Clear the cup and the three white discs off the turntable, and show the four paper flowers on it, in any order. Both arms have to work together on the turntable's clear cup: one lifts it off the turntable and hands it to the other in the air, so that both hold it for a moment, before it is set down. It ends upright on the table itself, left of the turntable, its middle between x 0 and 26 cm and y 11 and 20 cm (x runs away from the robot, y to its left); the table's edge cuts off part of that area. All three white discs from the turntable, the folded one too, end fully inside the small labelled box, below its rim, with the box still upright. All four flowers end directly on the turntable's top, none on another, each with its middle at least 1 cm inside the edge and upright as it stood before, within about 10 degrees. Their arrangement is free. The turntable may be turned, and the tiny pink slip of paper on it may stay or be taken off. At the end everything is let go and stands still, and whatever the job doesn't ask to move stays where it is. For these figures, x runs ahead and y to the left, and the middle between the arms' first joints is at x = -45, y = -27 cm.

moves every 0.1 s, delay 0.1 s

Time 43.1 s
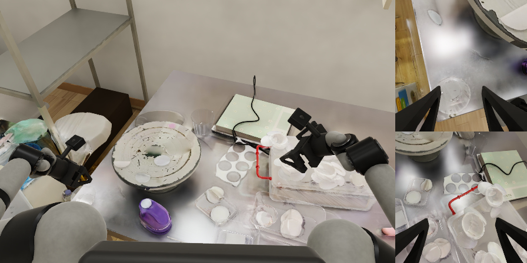C544 R561665397451569553564486576090e598639285 L404701402538586534582486444055e403619308

R518501500499507500500 L507499500499505502500
R518500501500506500500 L507499500499505502500
R518500501500506500500 L507498501500505501500
R520500500499507500500 L507498501500505501500
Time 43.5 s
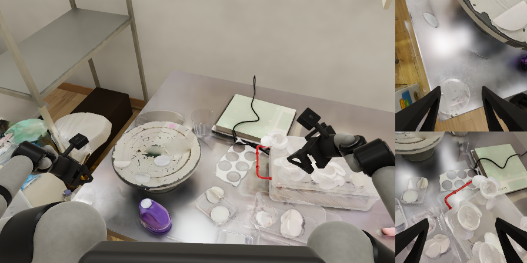C544 R566665396453569555568488572090e598640283 L405700403538587532579488440055e404619309

R521501500499507500500 L508499500499505501500
R521501501500507500500 L508498501499506501500
R519502500499507500500 L508498501500505502500
R519502500499507501500 L507498501500505502500
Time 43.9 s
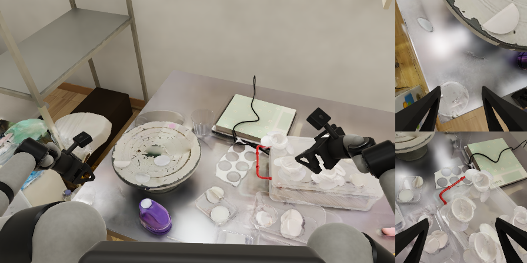C544 R572665395456569557573490567090e598640281 L407698403538588529575489434055e404618309

R520500501500507501500 L506500500500505502500
R521500500499507500500 L506498501500505501500
R520501499499507500500 L507498501499505501500
R519500500500506500500 L507499501499505502500
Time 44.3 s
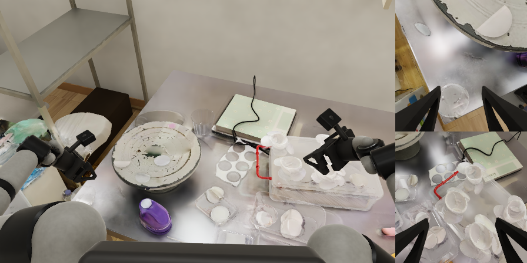C544 R578665395460570559578492562090e598641280 L409697404538589526570491430055e405617310

R519501500499506500500 L508498501500505502500
R519501499499507501500 L507499500500505501500
R520500500499507501500 L506499499499505501500
R520501500499507501500 L506498501499505502500
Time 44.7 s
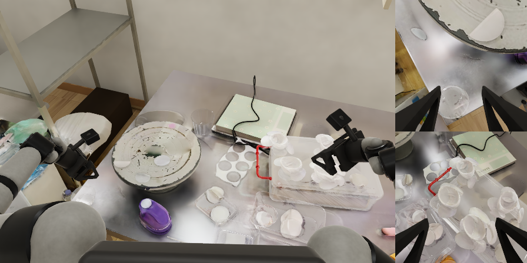C544 R584665394462570561582494557090e598641279 L411696404537590524566492425055e405617311

R519501499499507500500 L507498501500505502500
R519499499500506500500 L507498501500505501500
R519500499500506501500 L506500499499505501500
R520501499499507501500 L507499501500505501500
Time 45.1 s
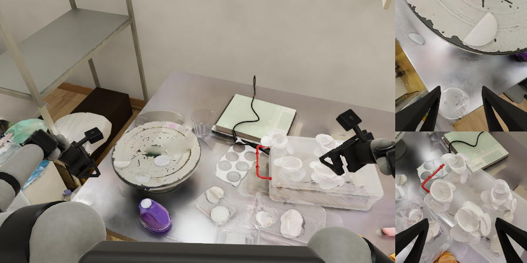C544 R590665393466570563585495552090e598642278 L413695405537590521561494421055e406616312

R518501498499507501500 L507498501500505502500
R518500499499507500500 L506499500499505502500
R519500499499507500500 L507499501499505501500
R520500499500507501500 L508498502500505501500
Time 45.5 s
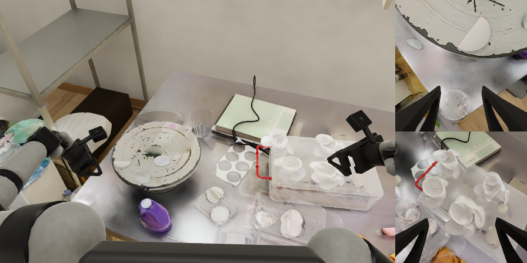C544 R595666392469571563589498546090e597643278 L415694406537591519556495417055e407615313

R521498499500507500500 L506500500500505502500
R520501498499507500500 L505500499499505502500
R519500499499506500500 L506499500499505501500
R514499500500504500500 L509497502500507502500
